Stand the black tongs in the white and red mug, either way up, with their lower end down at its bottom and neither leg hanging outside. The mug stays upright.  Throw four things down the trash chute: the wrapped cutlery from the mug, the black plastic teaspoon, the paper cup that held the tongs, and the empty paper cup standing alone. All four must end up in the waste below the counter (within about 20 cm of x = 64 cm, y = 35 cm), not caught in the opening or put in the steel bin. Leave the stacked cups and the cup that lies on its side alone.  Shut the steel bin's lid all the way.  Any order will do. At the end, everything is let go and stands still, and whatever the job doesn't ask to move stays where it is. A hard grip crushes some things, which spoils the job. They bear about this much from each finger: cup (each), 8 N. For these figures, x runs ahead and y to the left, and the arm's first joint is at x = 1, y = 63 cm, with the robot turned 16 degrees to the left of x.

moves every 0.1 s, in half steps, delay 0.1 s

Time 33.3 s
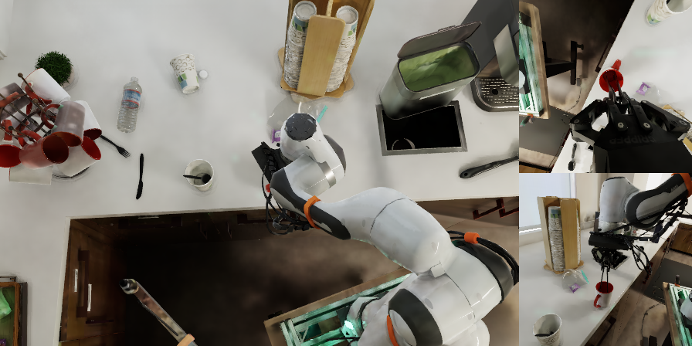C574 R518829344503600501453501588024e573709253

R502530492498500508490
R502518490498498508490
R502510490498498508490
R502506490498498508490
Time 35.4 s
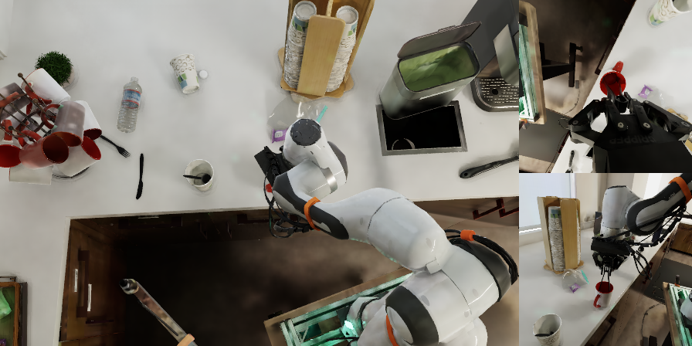C574 R519834343499600500453499588039e573709254

hold
hold
hold
hold
hold
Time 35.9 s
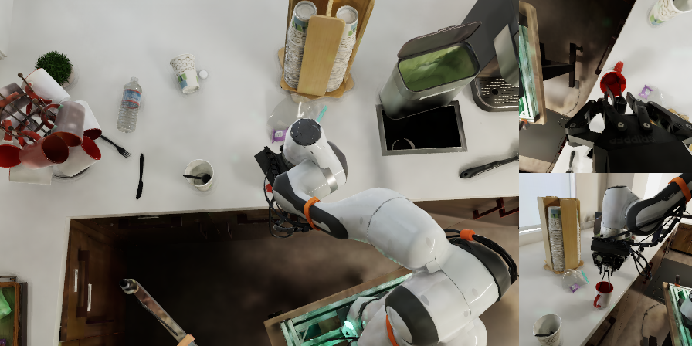C574 R519834343500600500453500588044e572709254

hold
R477496492
R457496478
R405500467
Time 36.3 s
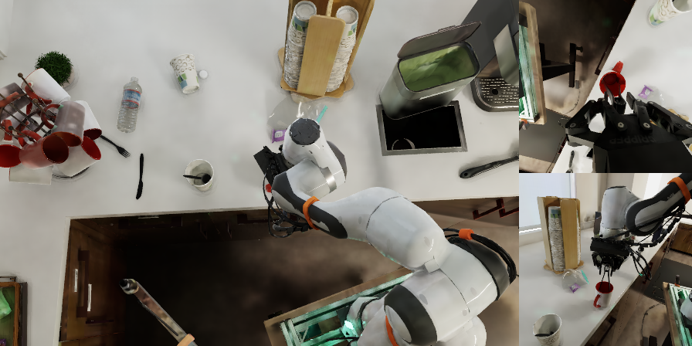C574 R517834343500600500452500588044e572710254

R364506461
R330516487
R314524515
R311532542500506496500
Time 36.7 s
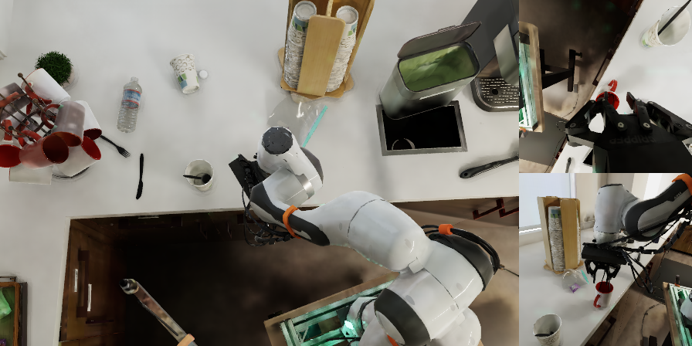C574 R495834338498600500451499587044e563712258

R309538559500506496500
R309540566498506495500
R306540567498506495500
R326550561500506496500
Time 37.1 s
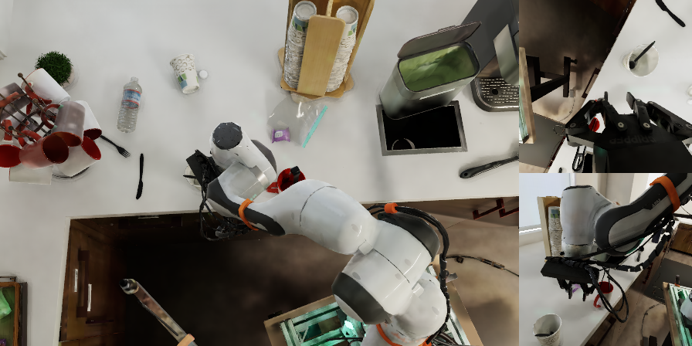C574 R470838343498600500451499587044e547718267

R345562554499506497500
R396570540
R437570530
R470546521
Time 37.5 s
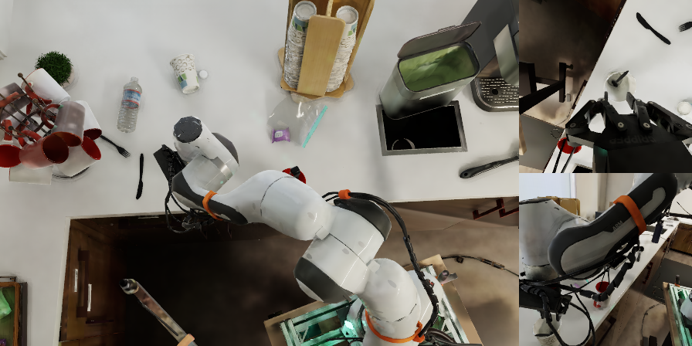C574 R450847349499600499451500587044e532730276

R484520515
R490500511
R494490508
R497492505
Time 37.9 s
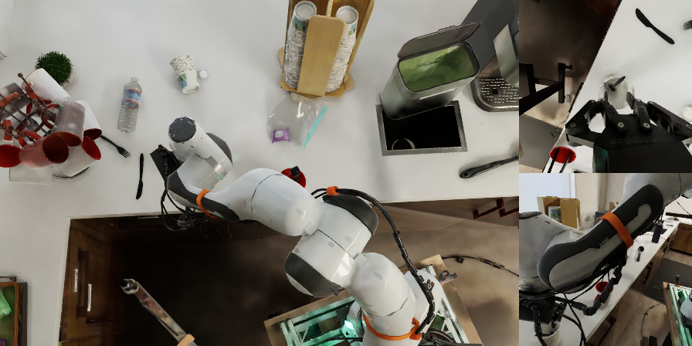C574 R447852351500600499452501588044e528735279

R501496503
R504500500
R507502499
R507502499
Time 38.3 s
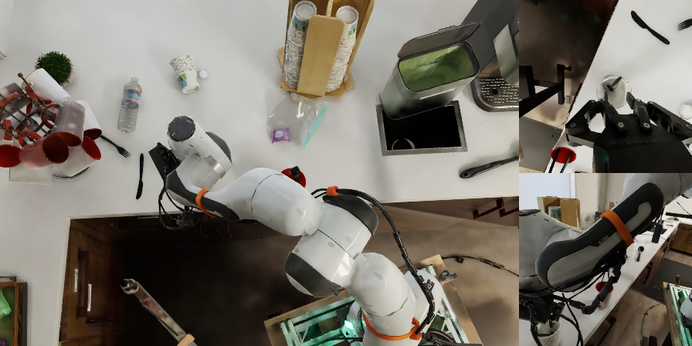C574 R446851351499600499453500588044e528735279

R505502498
R505502498
R503500499
R503500499
hold
R503504497503498499507
R504508495503498499507
R504514495503498499506
R503518497
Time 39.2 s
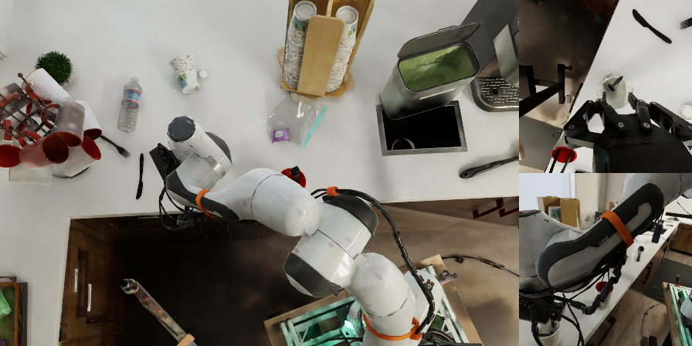C574 R447851351500600499453501588051e528735279

R502516501
R500518504
R497520505
R497516507
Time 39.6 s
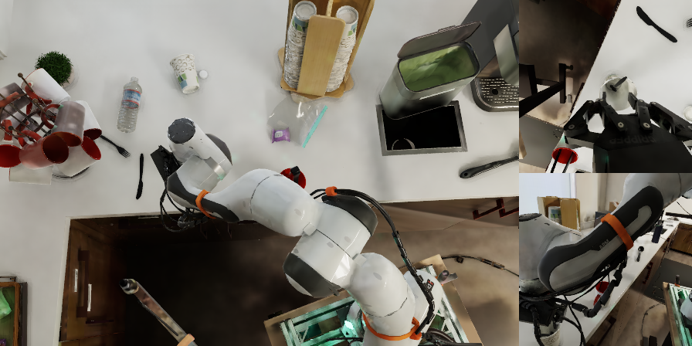C574 R448853350501600498453502588051e528736279

R495518506
R495520506
R495516506
R495520506
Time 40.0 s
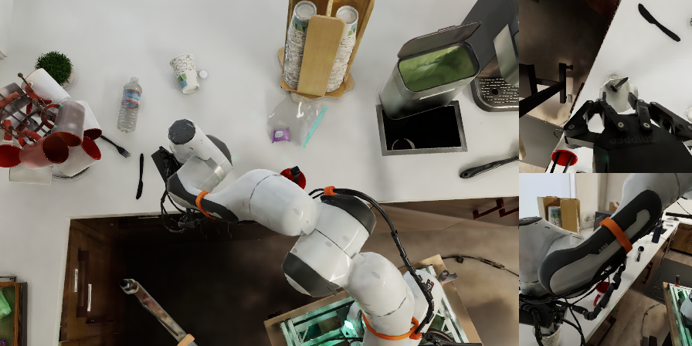C574 R448855350501600498453502588051e527736279

R494520508
R495518506
R495522506
R496526505
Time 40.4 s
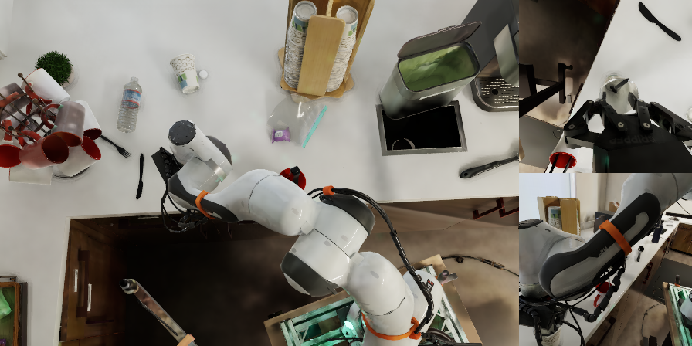C574 R448856350501600498453502588051e527737279

R496526505
R500500500500500500500
R500500500
hold
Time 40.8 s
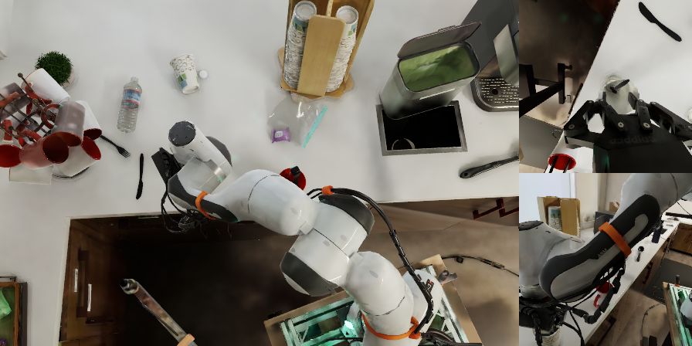C574 R448857350501600499453502588050e527737279

hold
R500484500
R500470500
R500454500
R499442502
R499452502
R500466500
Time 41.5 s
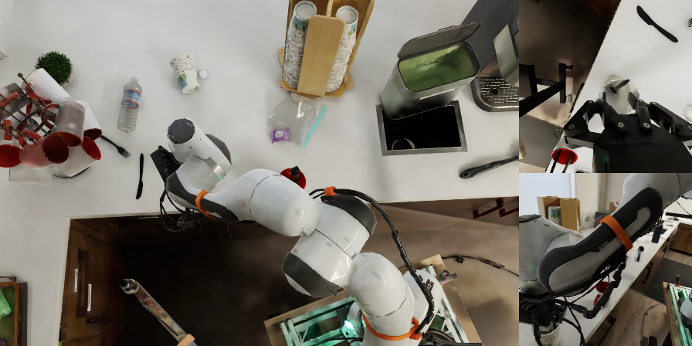C574 R448853350501600498453502588050e528736279

R500482500
R500492500
R500494500
R500494500
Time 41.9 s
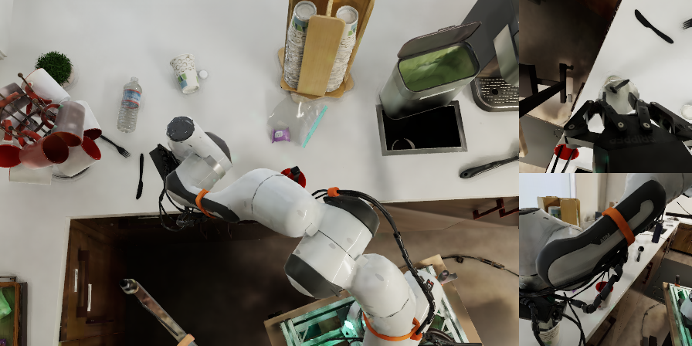C574 R448850350501600498453502588050e529735278

R500494500
R500494500
R500494500
R500496500
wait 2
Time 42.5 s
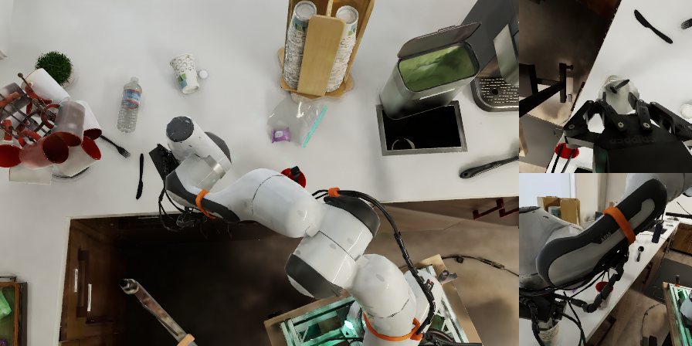C574 R448849350501600499453502588050e529734278

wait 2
R523500508500496500500
R545500517500492500500
R598498532500480500500
R643496544499470502500
R678494554500464504500
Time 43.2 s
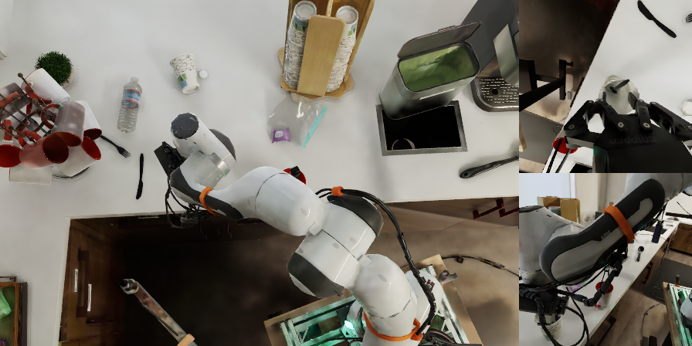C574 R454849353503600499450503586050e531733278

R691492558501460507500
R696490553501458507500
R692492547501458507500
R688492545504456506500
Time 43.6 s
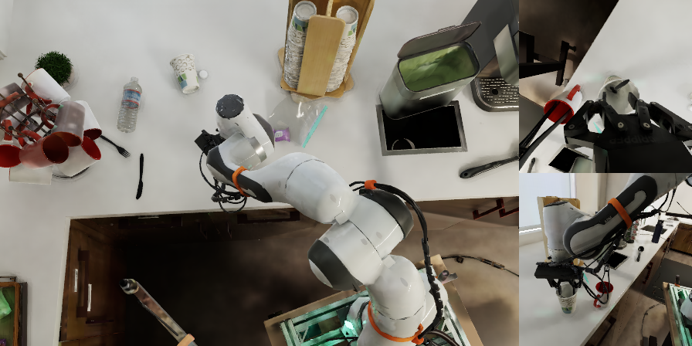C574 R483848364503600497436504577050e542727280

R686494546504456506500
R686494542504456506500
R685496539504458506500
R687496529504458506500
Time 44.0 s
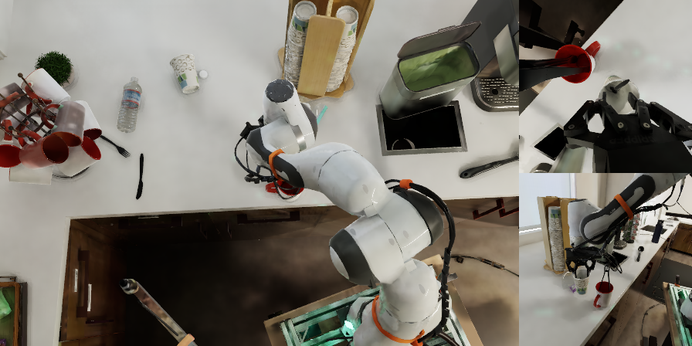C574 R512847373503600497423504563050e553722280

R688498523506458507500
R688500517506458507500
R688500512506460507500
R686500512506460507500
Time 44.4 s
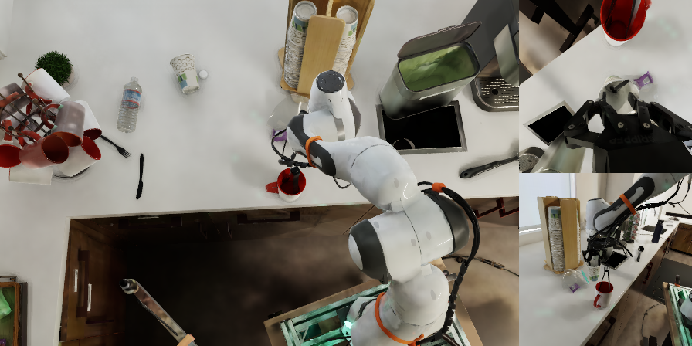C574 R543847377503600497412504548050e562719280

R684500513506460507500
R683500514506462507500
R682500516506462507500
R682502521507464508500
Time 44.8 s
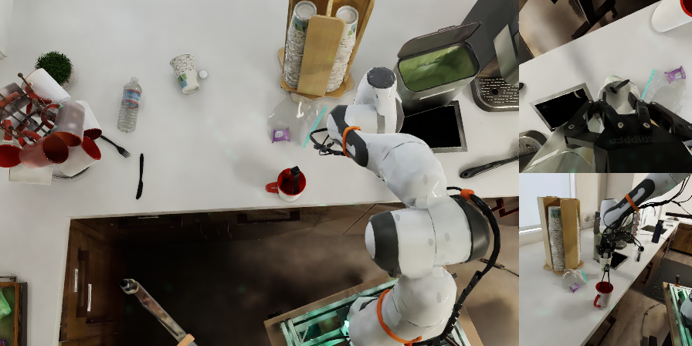C574 R573847379503600497405504531050e570718280

R682502525507464508500
R682502540506470505500
R684506555506474505500
R678512574505478504500
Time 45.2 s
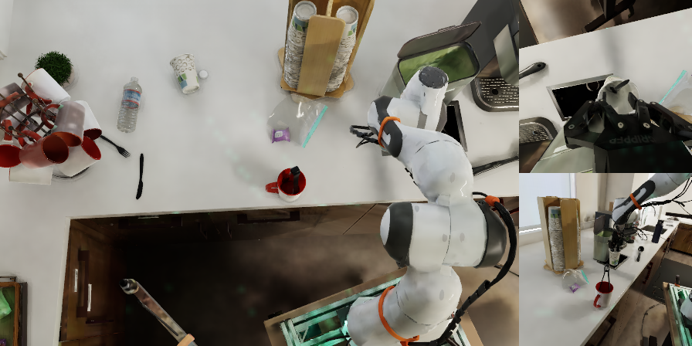C574 R606845380501600499401502516050e579720283

R672520586503480503500
R630550580501484503500
R592578572501488503500
R545596554501492503500
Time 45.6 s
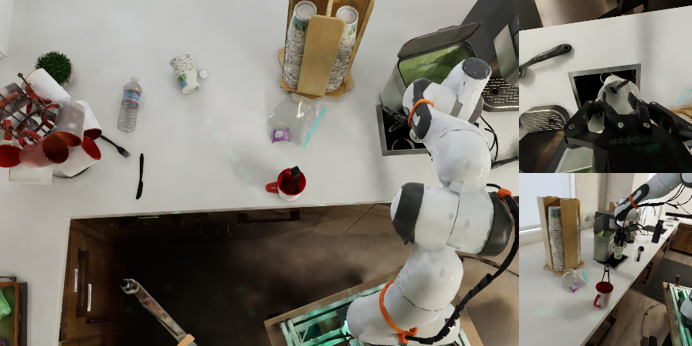C574 R627846387501600499401501510050e584725290

R518600542500494504500
R506572536505494504500
R505542533507494503500
R508520530510496502500
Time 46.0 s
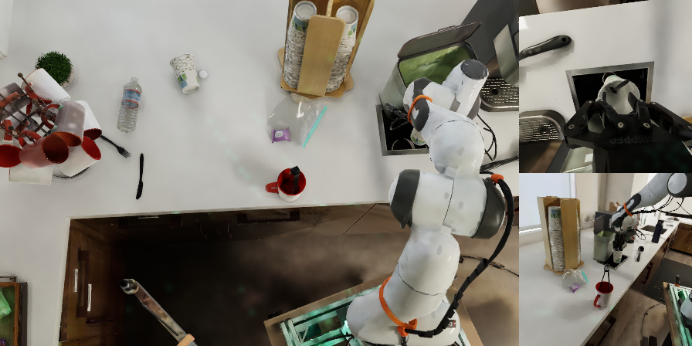C574 R630859390501600496400501508050e586733298

R509508528510496502500
R508506526509496504500
R507508523509496504500
R507510519505498503500
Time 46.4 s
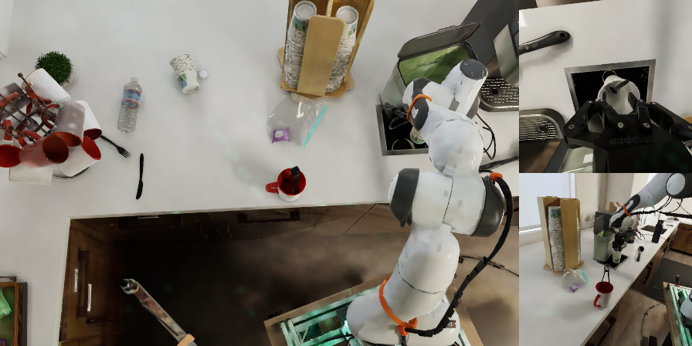C574 R630859391501600498400501508050e586734299

R506510511
R503508508
R500504504
R499500502
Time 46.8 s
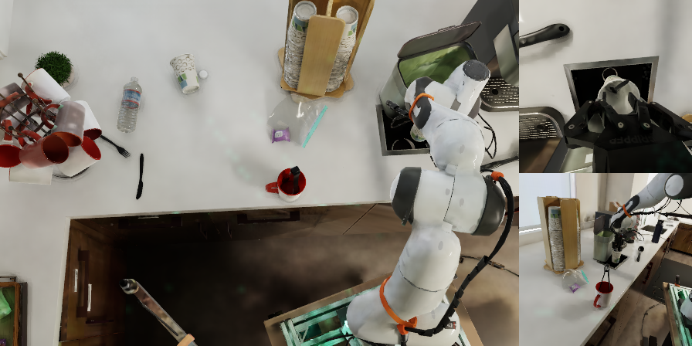C574 R632860393500600499400500507050e587735300

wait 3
R499498497
R499498497
R499498497
R499498497
R499498497
R499498497
R499498497
R499498497
R499498497
R499498497
R499498497
R499498497500500500493
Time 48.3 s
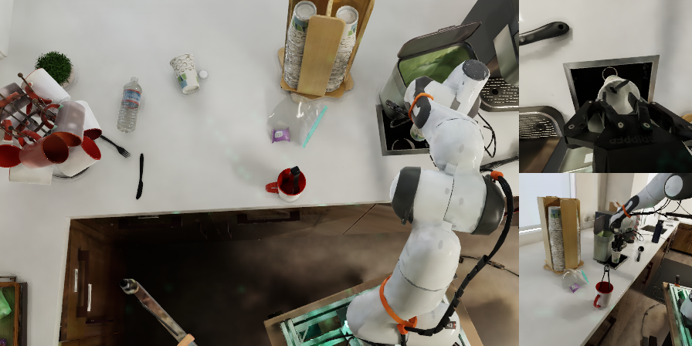C574 R632860393500600500400500507050e587735300

R499498497500500500493
R499498497500500500494
R499498497
R499498497
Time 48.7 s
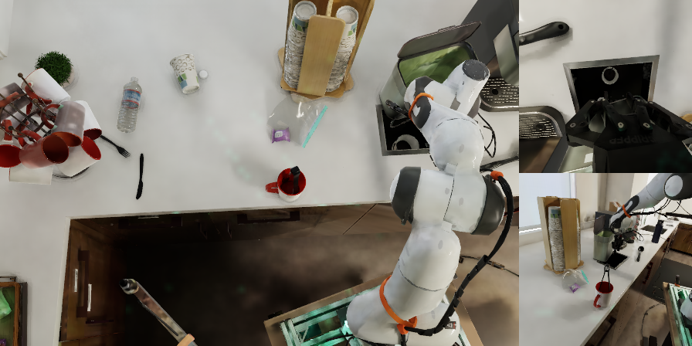C574 R632860393500600500400500507043e587735300

R500500500
hold
hold
hold
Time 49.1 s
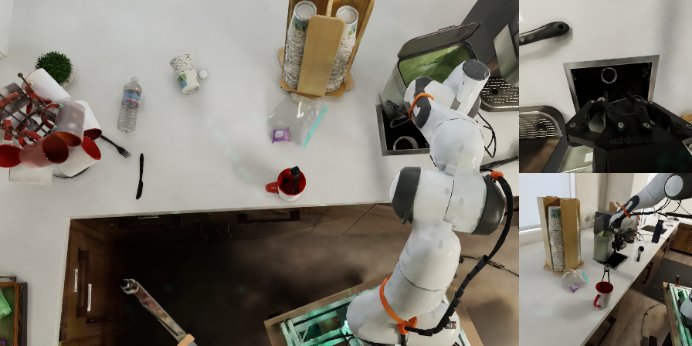C574 R632860393500600500400500507043e587735300

hold
hold
hold
R501478498503498499540
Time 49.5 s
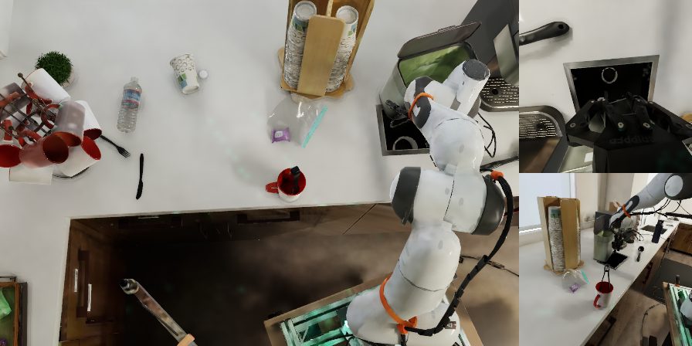C574 R632860393500600500400500507043e587735300

R502456496503496499540
R502406492506494496539
R502362486509490495530
R502328477510486493521
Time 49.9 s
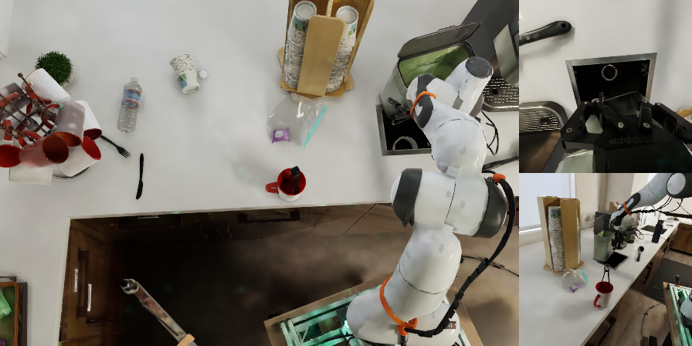C574 R632853395500600503400500506068e587732297

R500308467510484493512
R497306474512480492500
R495310482513478491500
R491328520516476490500
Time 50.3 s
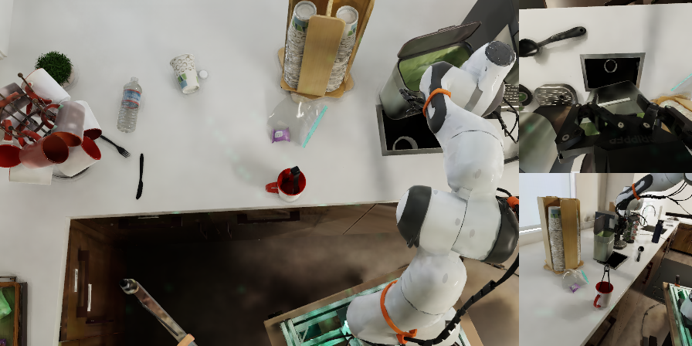C574 R633821395503599512400503499084e585721284

R491346553517474488500
R489374601515474487500
R490396636516474485500
R490416665514476484500
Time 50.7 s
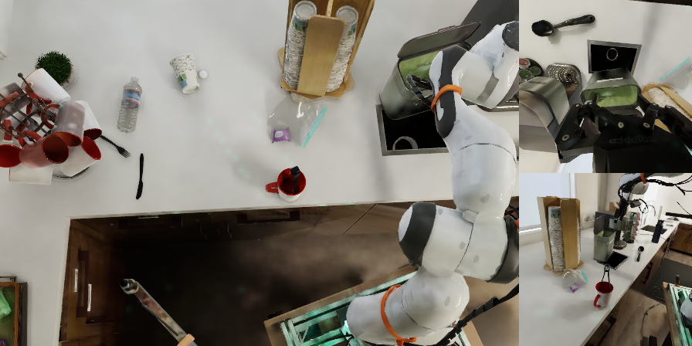C574 R630799402504597522401507490084e584718278

R489432685513478486500
R483458699511480490500
R478478704509482491500
R488498660505486494500
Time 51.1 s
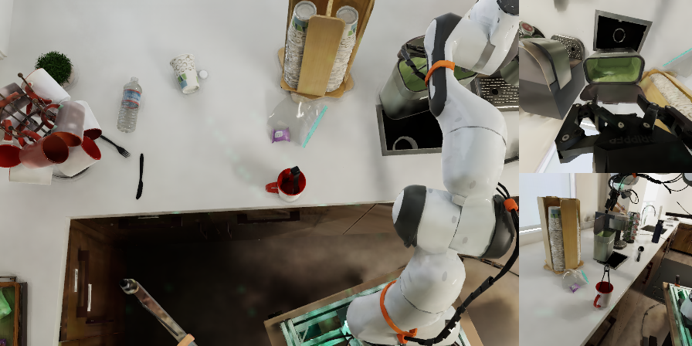C574 R626786424507595530403513481084e584725290

R492524646505490494500
R491536634506494496500
R495572597503496497500
R501602564
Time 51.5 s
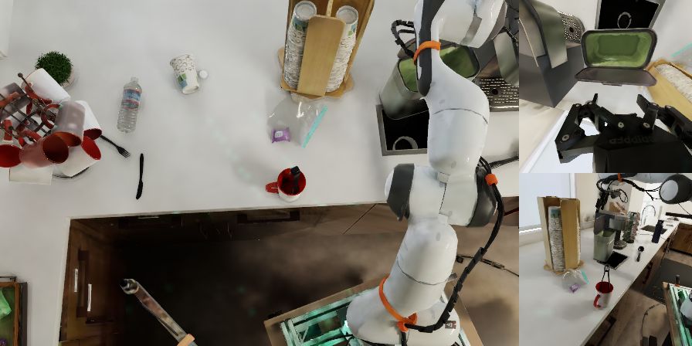C574 R623789442508595531404516476084e586740305

R514590513
R523560473
R526532439
R524516410
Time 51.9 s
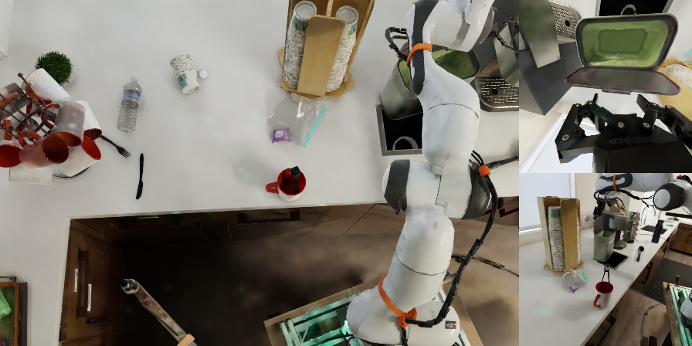C574 R625802445509594532404517477084e587745308

R522516396
R519524388
R516540389
R516552390
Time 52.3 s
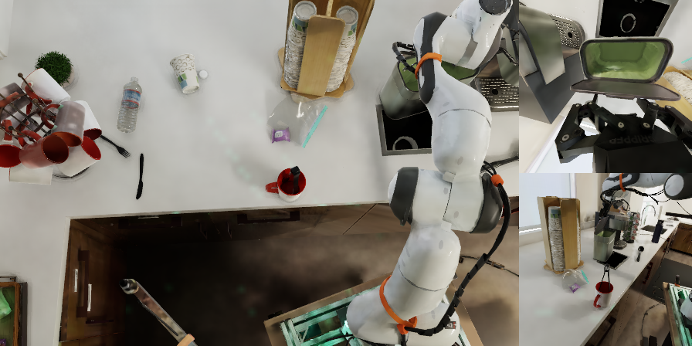C574 R630804434509594532404517478084e586734300

R521528378
R527498367
R525474375
R518462389
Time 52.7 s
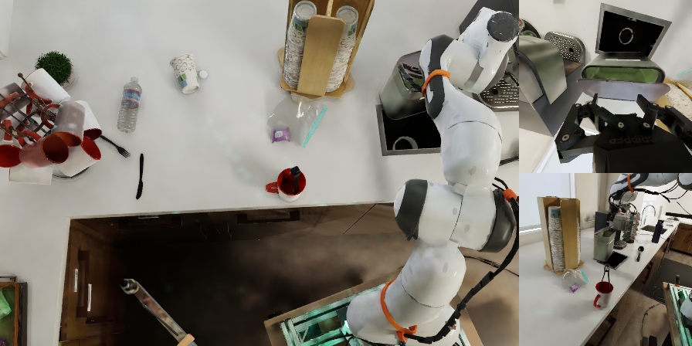C574 R634807419509595531404516478084e586725290

R507472424504496500500
R499490455503496497500
R497504479503496497500
R499510493502496496500
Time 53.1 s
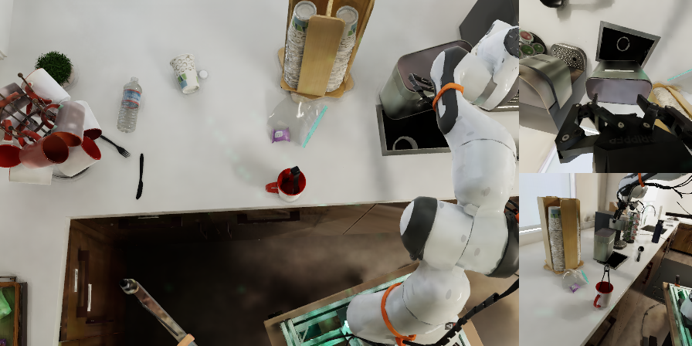C574 R636802408507595532404515478084e586719279

R500510500503496495500
R501508503503496495500
R499504502502496496500
hold
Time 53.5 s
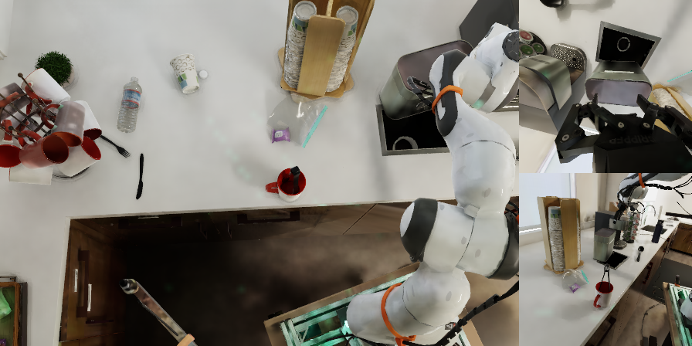C574 R636803408507594533404515477084e585718279

hold
hold
hold
hold
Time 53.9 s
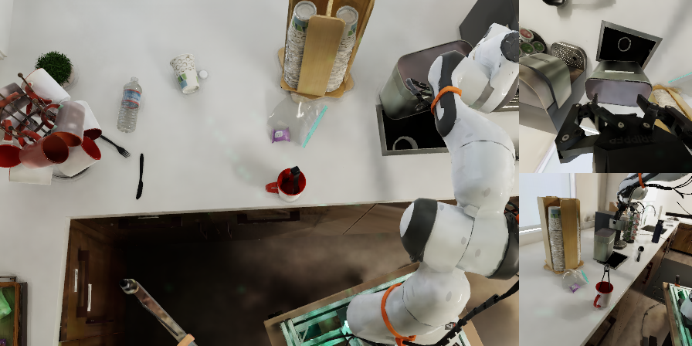C574 R636803408508594533404516476084e585718279

hold
hold
hold
hold
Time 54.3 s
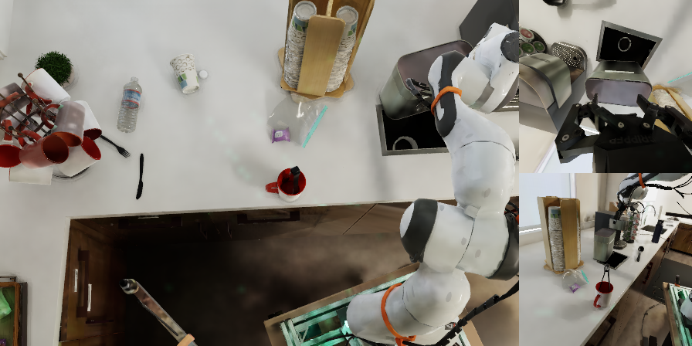C574 R636803408508594533404517476084e585718279

hold
hold
hold
hold
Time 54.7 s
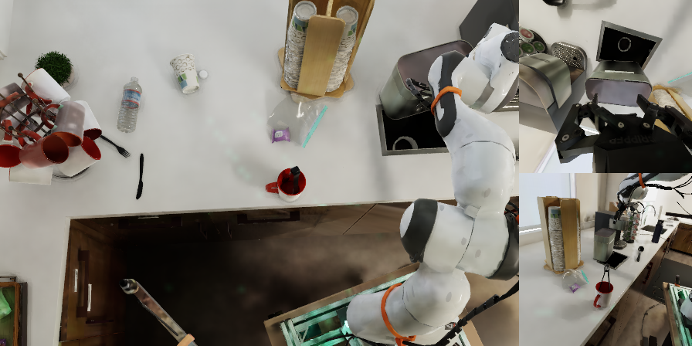C574 R636803408508594533404517476084e585718279

hold
hold
hold
hold
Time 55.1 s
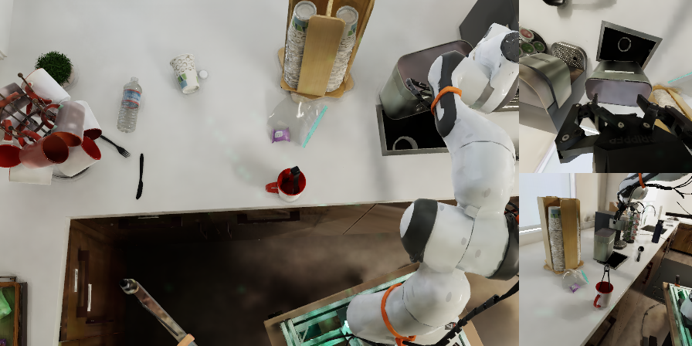C574 R636803408508594533404517476084e585718279

done
